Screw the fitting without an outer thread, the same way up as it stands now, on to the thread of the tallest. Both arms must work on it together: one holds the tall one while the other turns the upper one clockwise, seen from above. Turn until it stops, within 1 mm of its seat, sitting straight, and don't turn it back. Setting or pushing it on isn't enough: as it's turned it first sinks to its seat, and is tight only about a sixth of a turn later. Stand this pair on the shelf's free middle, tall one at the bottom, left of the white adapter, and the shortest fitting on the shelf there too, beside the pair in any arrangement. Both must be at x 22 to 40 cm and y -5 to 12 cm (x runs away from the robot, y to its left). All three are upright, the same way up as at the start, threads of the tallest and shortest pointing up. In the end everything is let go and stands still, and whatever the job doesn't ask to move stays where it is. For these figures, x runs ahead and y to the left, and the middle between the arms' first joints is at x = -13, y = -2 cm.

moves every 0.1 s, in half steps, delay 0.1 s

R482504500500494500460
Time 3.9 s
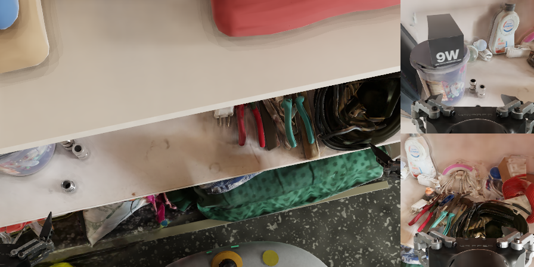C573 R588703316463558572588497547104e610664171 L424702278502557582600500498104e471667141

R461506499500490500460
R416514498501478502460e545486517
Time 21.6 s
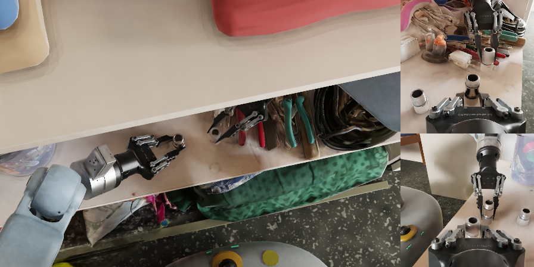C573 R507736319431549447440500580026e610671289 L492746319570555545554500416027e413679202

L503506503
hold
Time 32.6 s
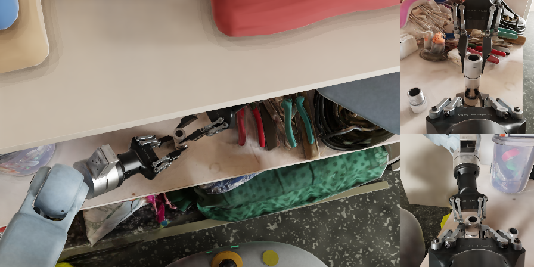C573 R489732318422550462457500590026e614664292 L492747320570555545554500416027e414680203

R500500498500544502500
R500498498500544502500 L503500497
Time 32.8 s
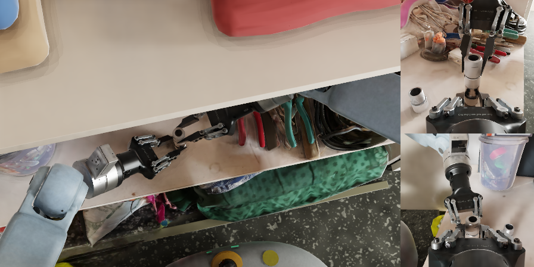C573 R488732318418550471467500594026e619665289 L492747320570555545554500416027e414680203

R500498498500544500500
R500496498500544500500
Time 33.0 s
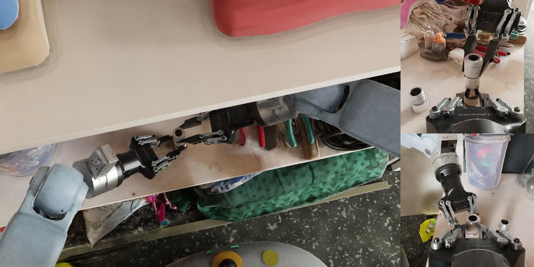C573 R488732319414550488487500599026e626665281 L492747320570555545554500416027e414680203

R499496498500544500500e529524431
R499496498500544502500e521530429
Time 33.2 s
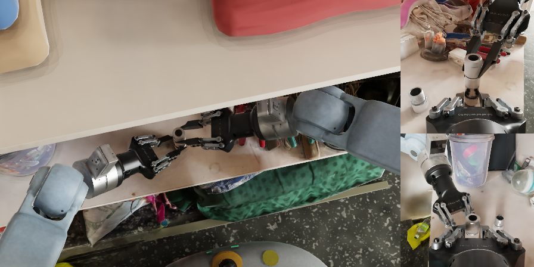C573 R489733319413550503503500600026e630667275 L492747320570555545554500416027e414680203

R500496498500546502500
R500496498500546502500
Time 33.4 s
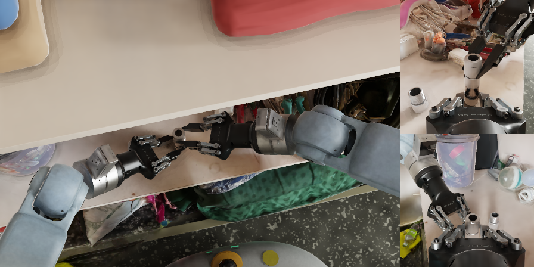C573 R488733319414550513515500599026e631669270 L492747320570555545554500416027e414680203

R500496500500544500500
R500496500500544500500
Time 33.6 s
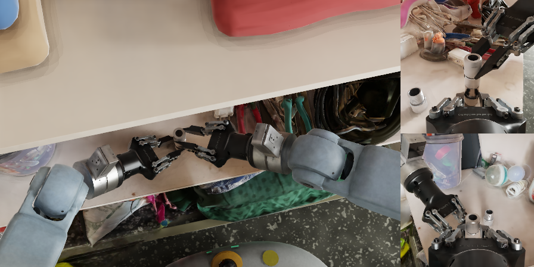C573 R489733320418550527532500595026e632672264 L492747320570555545554500416027e414680203

R500496500500544502500
R500496500500544502500e459556424
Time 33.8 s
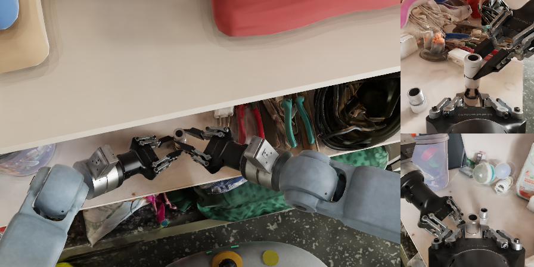C573 R489733320425550543550500587026e629677257 L492747320570555545554500416027e414680203

R500496500500540502500e454554427
R500498500500538502500
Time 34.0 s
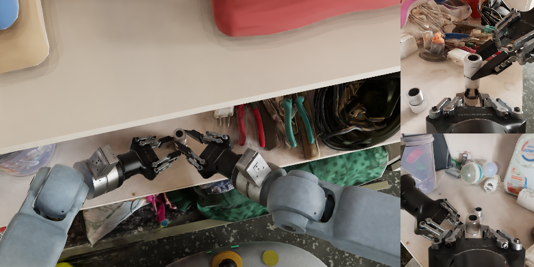C573 R489733320431550552560500580026e627681252 L492747319570555545554500416027e414680203

R500498500500526500500
R500498500500514500500
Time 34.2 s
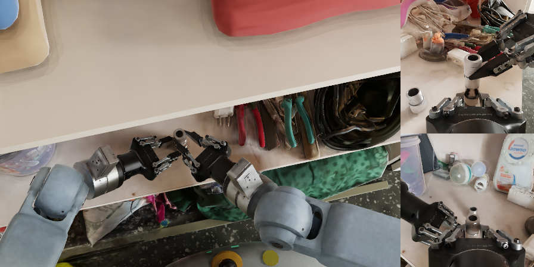C573 R489733320438549561570500571026e622686245 L493747319571555545554500416027e414680203

hold
hold
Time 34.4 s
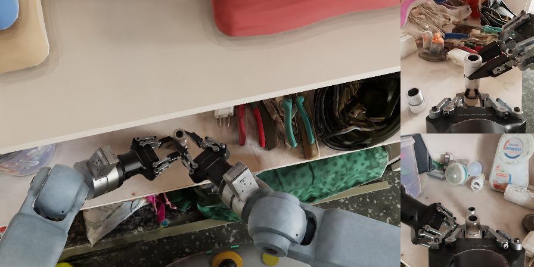C573 R489733320442550565574500567026e619688243 L493747319571555545553500415027e414680203

hold
hold
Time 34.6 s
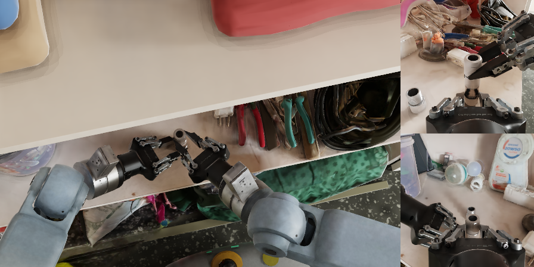C573 R489733320442550565575500567026e619688242 L493747319571555545553500415027e414680203

hold
R498498500500500502525
R498498500500500502525
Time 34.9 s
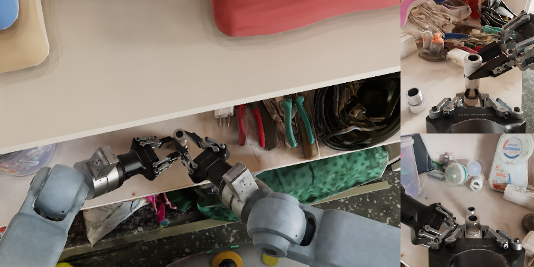C573 R489732320442549565575500567028e619688242 L493747319571555545553500415027e414680203

R500500500500500500519
R500502500500500500506
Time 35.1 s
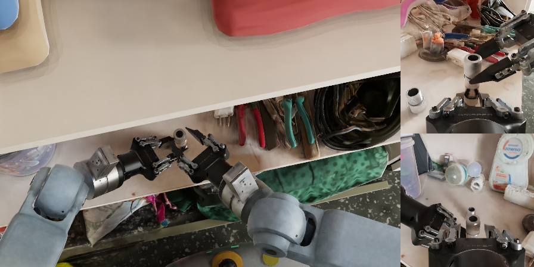C573 R489732320442549565575500567046e619688242 L493747319571555545553500415027e414680203

hold
hold
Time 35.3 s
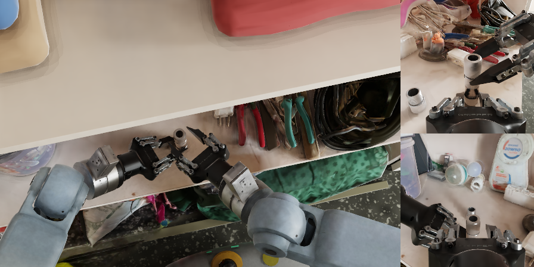C573 R489732320442549565575500567049e619688242 L493747319571555545554500416027e414680203

hold
R500488500 L500500502500502500518
R502476500 L500500502500502500518
R514446501500494500500 L500500500500500500515
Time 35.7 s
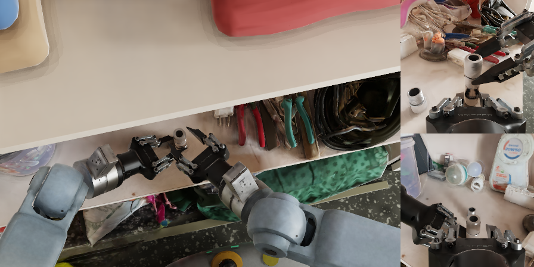C573 R489731320442549565574500567049e619688242 L492747320571555545553500416033e414680203

R531428501500486500500 L505500497500500500505
R550424506502474500500 L496494493
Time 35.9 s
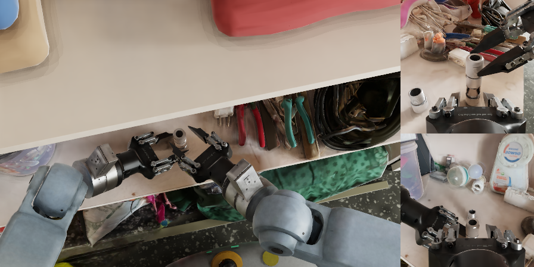C573 R491727319440550562572501569049e623686244 L492747320570555545554500416042e414680203

R565438503502466500500 L484488488
R566454510504472501500 L462474477
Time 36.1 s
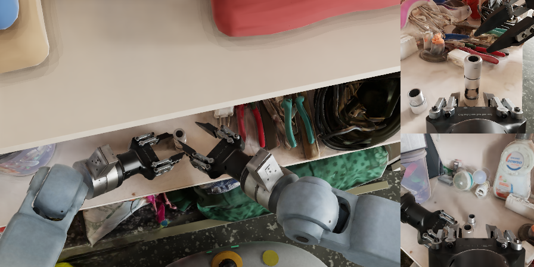C573 R496720319433550555564501577049e632678247 L492747319571555545554500416043e414679202

R554464507504476501500 L452462470
R536478503500484500500 L451462472
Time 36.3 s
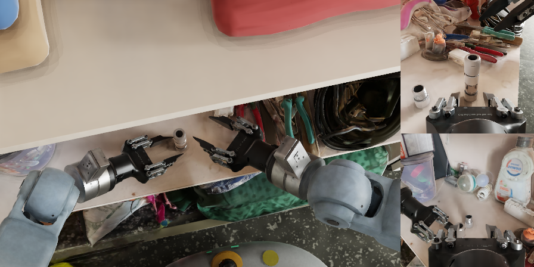C573 R501717320429550550558501581049e640669250 L489745317571555545554500416043e412677201

R525486508502490499500 L461468474
R508490502 L474478481
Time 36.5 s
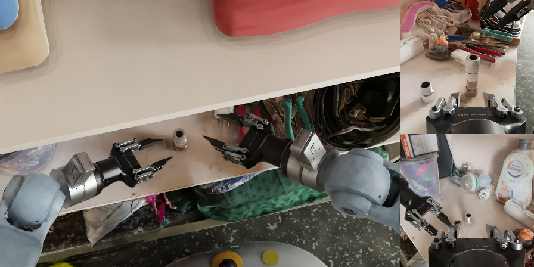C573 R506714320426550545552501586049e645662251 L483740314570555545554500416043e408673197

R505496503 L482486488
L493492494
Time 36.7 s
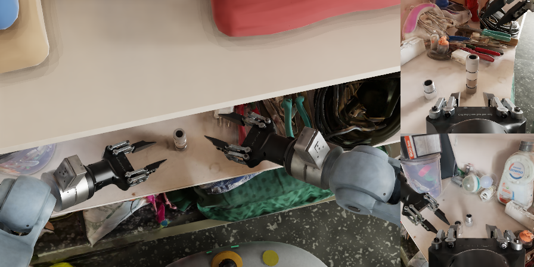C573 R506714320425549544550500586049e646660252 L480738312570555545554500416043e406670195

L499498498
hold
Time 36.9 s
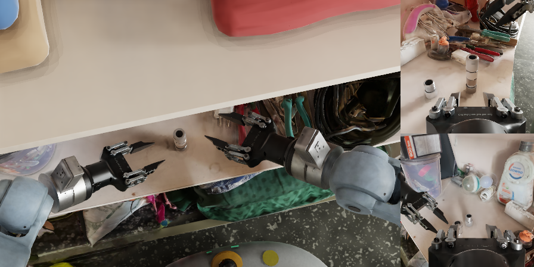C573 R507714320425549544550500586049e646660252 L480738312570555545554500416043e406670195

hold
hold
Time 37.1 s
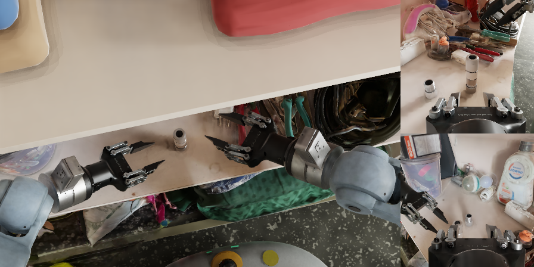C573 R507714320425549544550500586049e646660252 L480738312570555545554500416043e406670195

hold
hold
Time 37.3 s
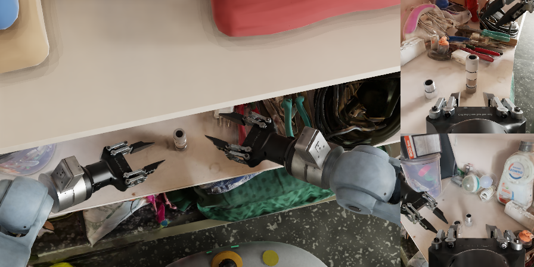C573 R507714320425549544550500586049e646660252 L480738312570555545554500416043e406670195

hold
hold
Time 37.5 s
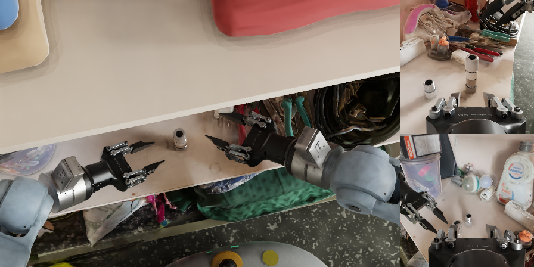C573 R507714320425549544550500586049e646660252 L480738312570555545554500416043e406670195

hold
hold
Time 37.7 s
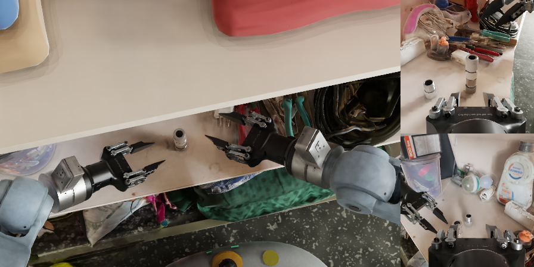C573 R507714320425549544550500586049e646660252 L480738312570555545554500416043e406670195

hold
hold
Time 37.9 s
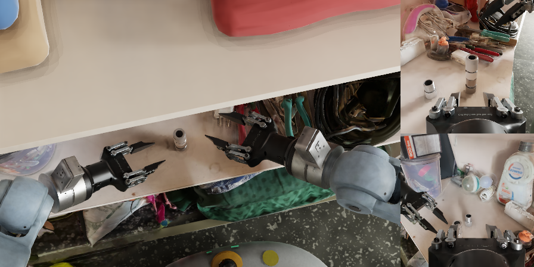C573 R507714320425549544550500586049e646660252 L480738312570555545554500416043e406670195

hold
hold
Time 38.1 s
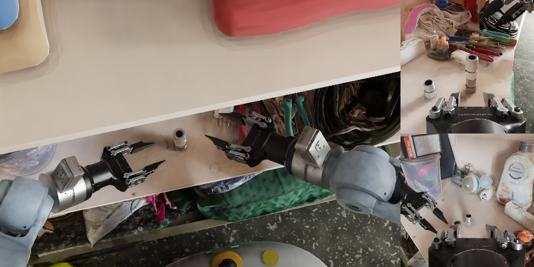C573 R507714320425549544550500586049e646660252 L480738312570555545554500416043e406670195

done
